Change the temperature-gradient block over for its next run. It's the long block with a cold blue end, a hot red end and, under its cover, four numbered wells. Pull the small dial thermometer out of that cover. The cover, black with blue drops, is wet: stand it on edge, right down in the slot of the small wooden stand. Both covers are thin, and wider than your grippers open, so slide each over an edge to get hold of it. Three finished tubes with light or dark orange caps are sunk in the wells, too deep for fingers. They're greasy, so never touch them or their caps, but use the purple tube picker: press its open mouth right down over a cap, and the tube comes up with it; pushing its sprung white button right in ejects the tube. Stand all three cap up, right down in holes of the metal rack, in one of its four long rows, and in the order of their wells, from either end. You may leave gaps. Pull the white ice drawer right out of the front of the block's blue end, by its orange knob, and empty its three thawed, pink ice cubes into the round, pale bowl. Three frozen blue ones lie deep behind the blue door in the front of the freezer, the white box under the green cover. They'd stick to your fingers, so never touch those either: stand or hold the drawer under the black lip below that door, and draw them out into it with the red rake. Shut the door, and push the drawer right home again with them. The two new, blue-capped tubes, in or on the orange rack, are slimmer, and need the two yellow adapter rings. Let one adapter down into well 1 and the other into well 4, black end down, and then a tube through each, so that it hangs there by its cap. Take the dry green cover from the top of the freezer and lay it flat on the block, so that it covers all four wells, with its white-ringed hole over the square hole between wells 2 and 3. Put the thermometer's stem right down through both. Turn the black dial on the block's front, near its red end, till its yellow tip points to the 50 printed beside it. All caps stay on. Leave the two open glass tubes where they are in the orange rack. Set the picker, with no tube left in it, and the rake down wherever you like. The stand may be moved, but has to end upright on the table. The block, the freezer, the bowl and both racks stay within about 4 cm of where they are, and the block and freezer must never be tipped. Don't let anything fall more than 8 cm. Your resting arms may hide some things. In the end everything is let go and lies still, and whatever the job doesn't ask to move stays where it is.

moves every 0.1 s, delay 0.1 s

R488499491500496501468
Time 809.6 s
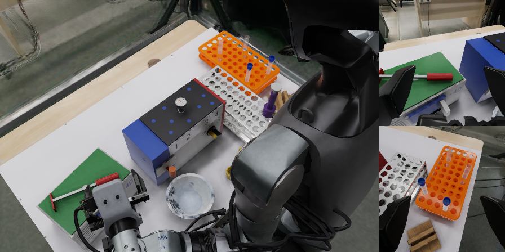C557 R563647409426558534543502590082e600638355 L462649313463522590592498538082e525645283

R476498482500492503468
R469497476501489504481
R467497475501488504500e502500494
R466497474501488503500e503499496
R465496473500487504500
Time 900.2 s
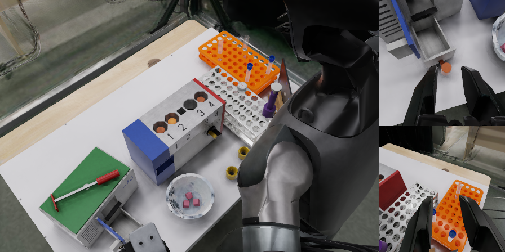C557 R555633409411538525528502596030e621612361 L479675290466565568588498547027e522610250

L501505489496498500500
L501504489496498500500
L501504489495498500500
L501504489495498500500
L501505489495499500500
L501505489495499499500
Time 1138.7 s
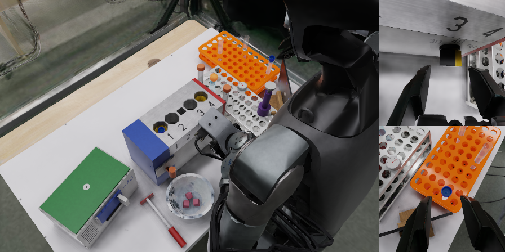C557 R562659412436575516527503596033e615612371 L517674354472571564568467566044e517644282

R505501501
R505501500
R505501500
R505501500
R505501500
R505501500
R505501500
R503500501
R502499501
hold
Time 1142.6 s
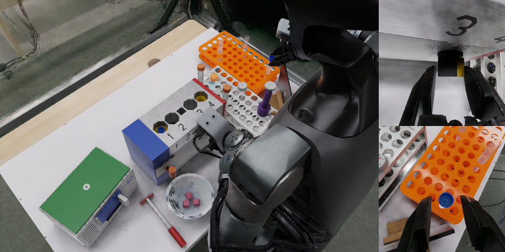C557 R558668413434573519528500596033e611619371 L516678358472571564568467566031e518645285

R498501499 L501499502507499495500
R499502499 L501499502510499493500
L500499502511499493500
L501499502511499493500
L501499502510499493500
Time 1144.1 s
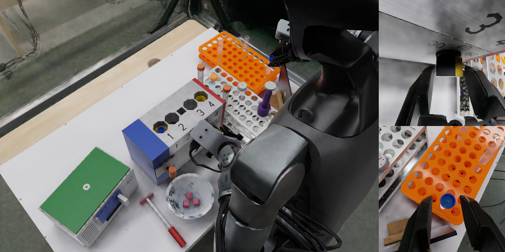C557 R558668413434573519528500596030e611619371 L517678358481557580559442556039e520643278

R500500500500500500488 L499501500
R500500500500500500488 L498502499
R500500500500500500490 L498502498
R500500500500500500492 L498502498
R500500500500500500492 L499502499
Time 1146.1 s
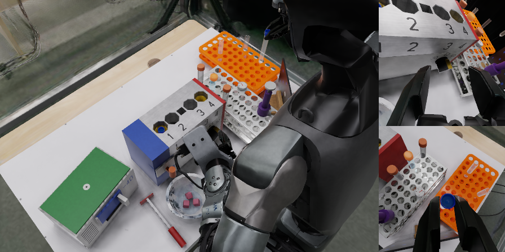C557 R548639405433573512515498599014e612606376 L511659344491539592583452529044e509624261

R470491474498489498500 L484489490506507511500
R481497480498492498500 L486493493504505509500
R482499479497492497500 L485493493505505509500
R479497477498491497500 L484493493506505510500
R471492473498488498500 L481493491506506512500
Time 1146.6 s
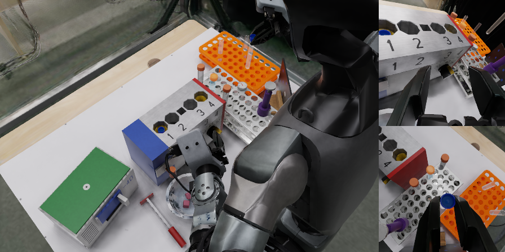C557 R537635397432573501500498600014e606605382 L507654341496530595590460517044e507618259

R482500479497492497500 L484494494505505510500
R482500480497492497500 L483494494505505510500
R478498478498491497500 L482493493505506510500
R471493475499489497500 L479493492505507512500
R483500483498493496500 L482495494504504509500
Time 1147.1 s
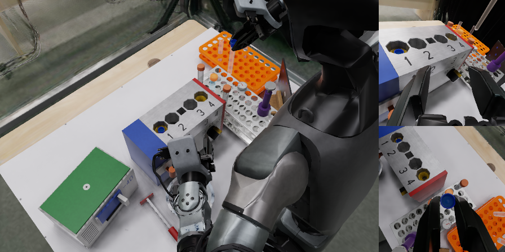C557 R525630386433573489483498598014e593606388 L502651339502521598596472504044e505615258

R483501483498493496500 L480494495504504509500
R479498481498492497500 L478492495504505510500
R473494479499490498500 L476492496504506511500
R480498485500493496500e476487504 L477492497503504509500
R487503491500496497500e486488502 L477491498502503508500
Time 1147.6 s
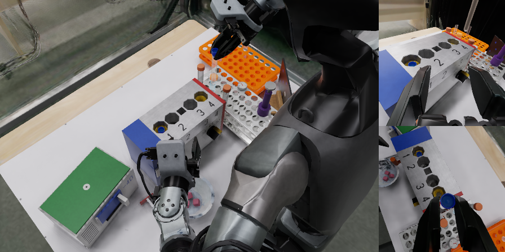C557 R515628377437575479468500595014e580605391 L496648337510515598598485492044e503613259

R491505494499497498500 L477490499502503507500
R493506493498497499500 L477490501502503507500
R493502495 L478491501501502506500
R494501498 L481493500501501505500
R494500499501499501500 L483493500501500504500
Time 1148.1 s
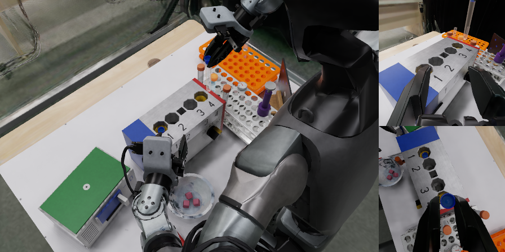C557 R512631374441577475464502593014e576603392 L490645337517514598598493484044e500612261

R494499499 L483494500501500504500
R494499499501499501500e497493501 L483493500501500504500
R494499498e497493501 L483493500501500504500
R495499498 L485494500501499503500
R497499497 L488495500500498502500
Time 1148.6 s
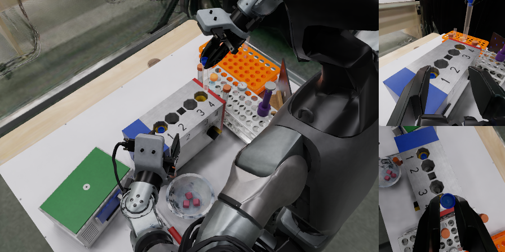C557 R510631374441577476463501593014e575602392 L487643337520513597598497480044e499611262

R497497499 L489496500500498502500
R497497499 L491496500
R498497500 L491497500
R498497499 L491497500500497502500
R498496500 L491497500500497502500
R498497500 L491497500
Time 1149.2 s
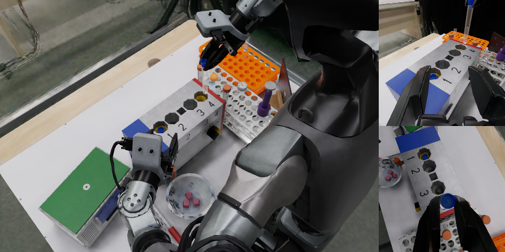C557 R510632373441577475462501593014e575602392 L487643337521513597598497480044e498611262

R498497500 L492497500
R498497500 L492497500
R498497500 L492497500
R498497500 L492497500
R498497500 L492497500
R498497500 L492497500
R498497500 L493498500
R498497500 L494499500
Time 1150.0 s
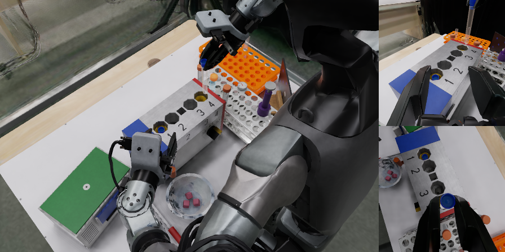C557 R510632373441577475462501593014e574602392 L486642337520513597598499480044e498611262

R499498499 L496500500
L497500500
L498499500
L498499500
hold
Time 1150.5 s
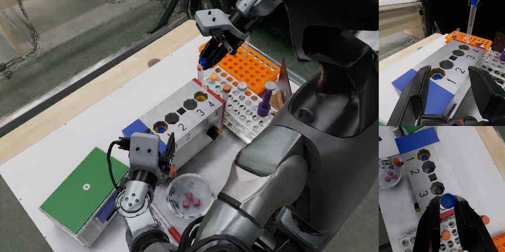C557 R509631373441577475463501593014e574602392 L485642337519514597598499481044e498611262

hold
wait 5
R499502500499499501500
R497505500498499503500
R496506500498499504500
R498508502
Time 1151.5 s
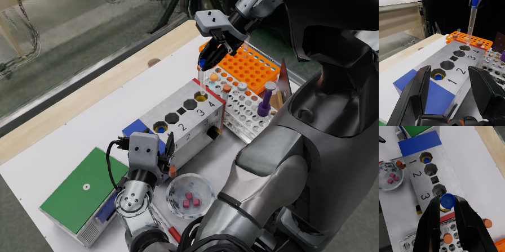C557 R509632372439575473462503592014e575603392 L485642337518513597598499482044e498611262

R499508502
R500510502
R500510501
R500510501
R500510500
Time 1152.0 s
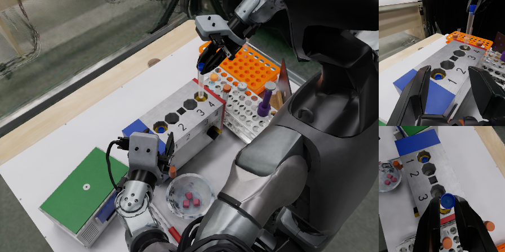C557 R508635373438573473462502592014e576605391 L485642337518514597598499482044e498611262

R500508500
R500508500
R500509501
R500511501
R500511501
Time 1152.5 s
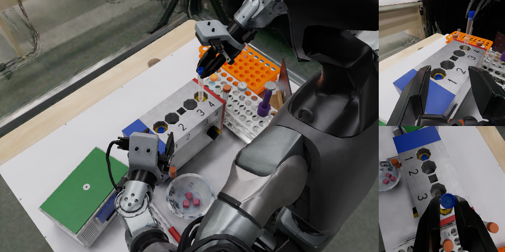C557 R508638373438573472462502592014e576606391 L485642337518514597598499482044e498611262

R501511501
R501510501
R500509501
R500510501
R500510501
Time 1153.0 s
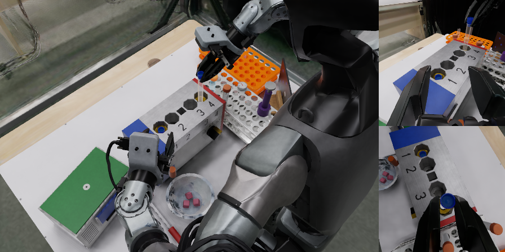C557 R508641373438573473462502592014e577608390 L485642337518514597598499482044e498611262

R501511500
R501511500
R501511500
R500510501
R500509500
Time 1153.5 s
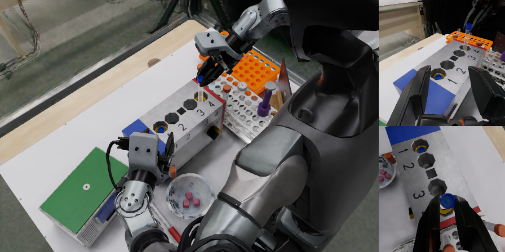C557 R508645373438573473462502592014e577610390 L484642337518514597598499482044e498611262

R501510500
R501510500
R501511500
R503514500
R500500500500500500500
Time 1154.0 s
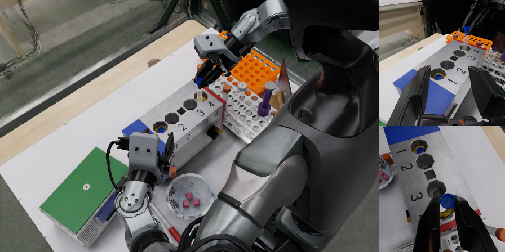C557 R507647373436571472461501592014e577611390 L484642337518514597598499482044e498611262

R500500500500500500500
R498497499
R498497499
hold
hold
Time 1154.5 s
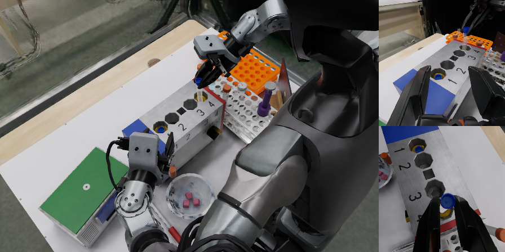C557 R507647373436572473462501592014e577611389 L484642337518514597598499482044e498611262

hold
R502500499
R504500499
R503503499
R502506499
R501507499
R501509500
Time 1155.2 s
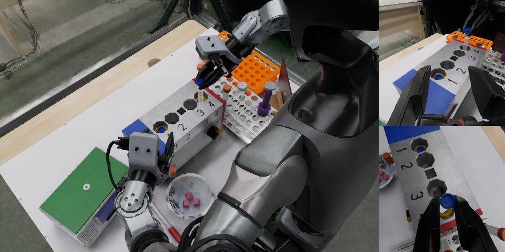C557 R508648373435571472461501592014e578612389 L484642337518514597598499482044e498611262

R501510501
R501510501
R501510500
R502511500
R502511500
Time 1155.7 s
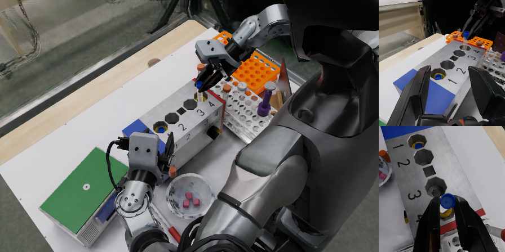C557 R508650373435571472462501592014e579613389 L484642337518514597598499482044e498611262

R501510500
R501510500
R502510500
R502511500
R501511499
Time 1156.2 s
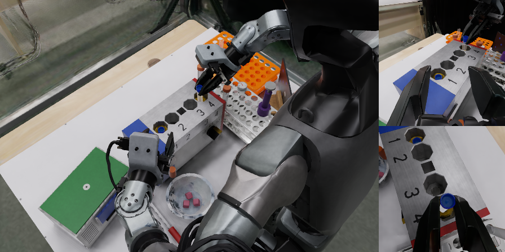C557 R508654373435571473462501593014e579615388 L484642337518514597598499482044e498611262

R501511499
R502508500
R502505500
R501503499
R501503500
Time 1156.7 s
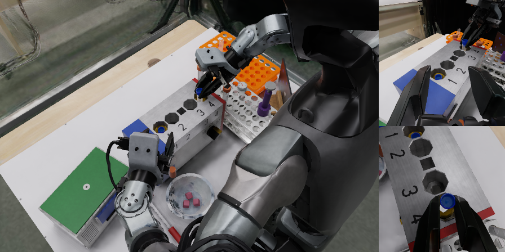C557 R508656373435571472462501593014e579616388 L484642337518514597598499482044e498611262

R501503499
R501502499
R501502499
R502502499
R502502499
R501502499
R501502499
R501502499
R501502499
R502502499
R502502499
R501502499
R501502499
R501502499
R501502499
R501502500
R501502499
R501502499
R501502499
R501502499
R501502499
R501501500500500500514
R501501500500500500514
R501500500500500500509
hold
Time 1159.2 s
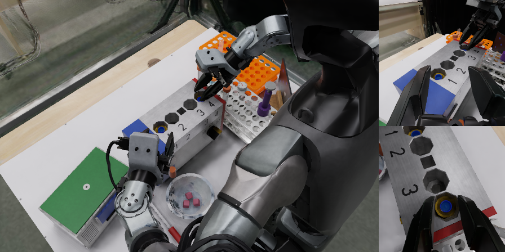C557 R508657373435571472462501592026e579616388 L484642337518514597598499482044e498611262

hold
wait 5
R502491501 L486506500497499498500
R503483501 L472512501493497497500
R504477501 L464516500491495496500
R506477502498500503500 L464520497488494495500
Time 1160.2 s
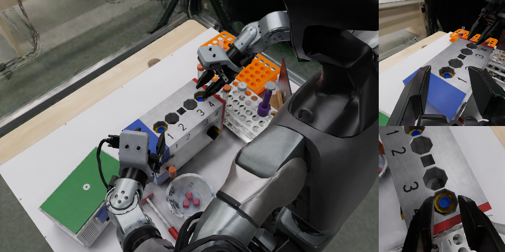C557 R509654374436572473462500592027e581614388 L478644338517517597599498483044e496612264

R511478506498500505500 L462520496487493495500
R511480508498500506500 L464517497487494496500
R516483512496500511500 L463517495486493496500
R523487516494500515500 L463517495484493496500
R520490515496500514500 L470514495487494497500
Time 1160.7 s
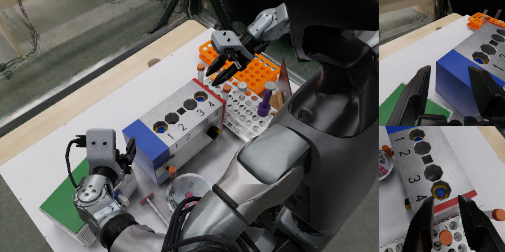C557 R517648378431566471463502593027e589611388 L462649338509533594599492493044e492613270

R516487519497500517500 L472514493485494497500
R520488522497501518500 L471514491483493497500
R519492521497502514500 L476510494486495498500
R520492521498502515518e516509486 L477510491485494499500
R524494523497502517518e513516485 L476511490483493499500
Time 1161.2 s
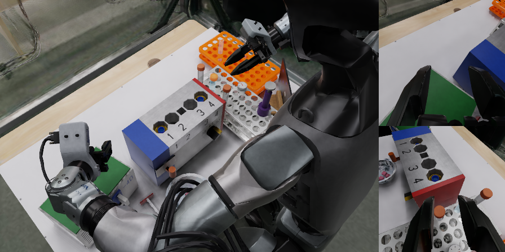C557 R527646385418548468465503594031e603611383 L450653337503551586599487504044e487613276

R521497521498502513510 L480508492486495499500
R519495521499502513500 L483508491487494499500
R519499517498502511500 L486508491487495499500
R521502517497503511500 L486505493488495500500
R516499514498502509500 L488504493490496500500
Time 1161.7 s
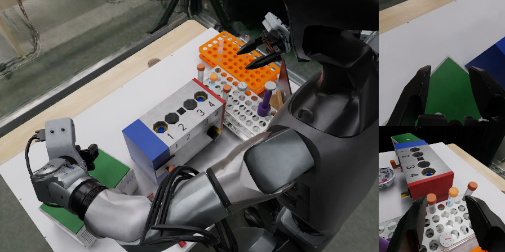C557 R536647392410530468467501594045e606616378 L442655334497566575598488514044e484611282

R510499509499502505500 L490505492489495500500
R505499505 L489504493489494500500
R503499503 L489504493489494500500
R502499502 L491504493491495500500
R502499502 L493503492491495501500
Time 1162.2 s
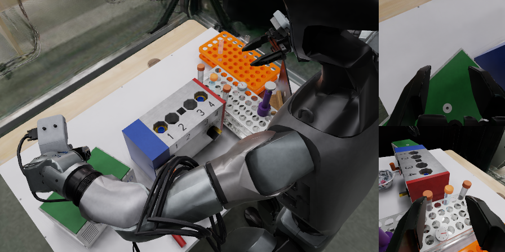C557 R539647395408525468467500595045e605619377 L438657332493576565597489523044e483610286

R502500502 L494503492490494501500
R502499502 L494502493489494501500
R502499502 L494500494491495501500
R501499502 L496500496494497501500
R502500502 L497500498497499501500
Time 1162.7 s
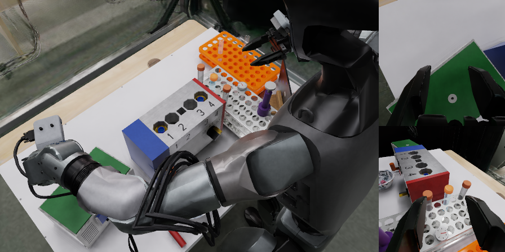C557 R539647395408525468467500595045e605619377 L437658329488584554594492532044e482609288

R502500502 L497499500
R502500502 L498498501
R501500502 L497497501
R501500502 L498497502
R501499501 L498497502
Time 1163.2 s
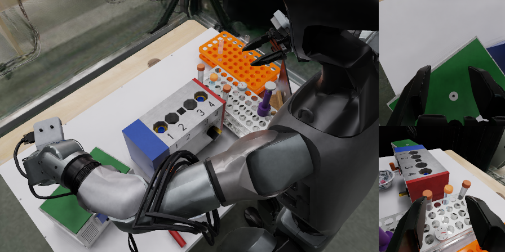C557 R539647395408525468467500595045e605619377 L436659328488585552594493533044e482609288

L498497502
L498497501
R501500501 L498497502
R502500502 L498497502
R501500502 L497497501
R501500502 L498497501
L497497501
L497497501
L497497501
L497497501
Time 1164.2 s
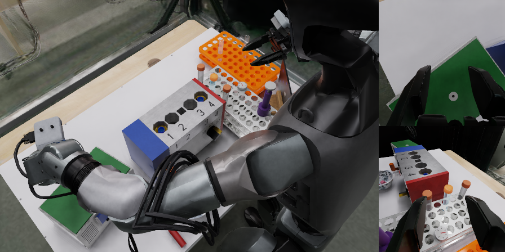C557 R539647395408524469468501595045e605619377 L436659328488585552594493533044e482609288

L497497501
L497497501
L498497502
L498497502
L498497501
L498498501
L498498501
L498498501
L498506502
L497515502
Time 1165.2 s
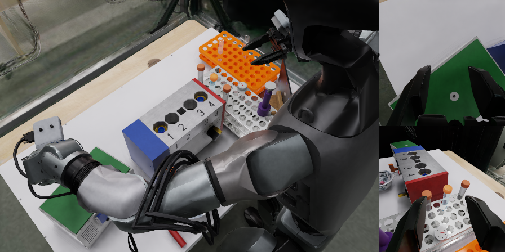C557 R539647395408524469468501595045e605619377 L436659328488585552594493533044e482609289

L495520502
L494521499
L495516498
L496511498
L497505500
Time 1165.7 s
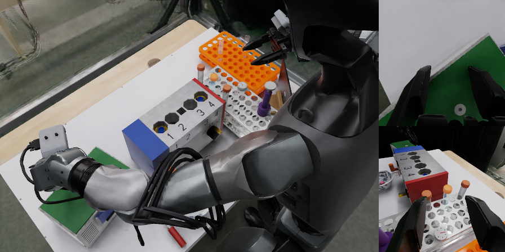C557 R539647395408524469468501595045e605619377 L435667329488584552594493533044e482613292

L498502500
L505501496
L511501492
L517502492
L519503493
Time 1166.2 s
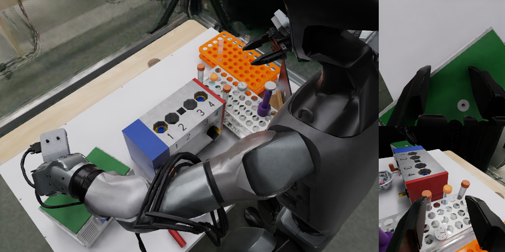C557 R539647395408524469468501595045e605619377 L436667327486584552594496532044e483613289

L519502495
L518502496500500497500
L515503496500500496500
L510502498500499497500
L509502497
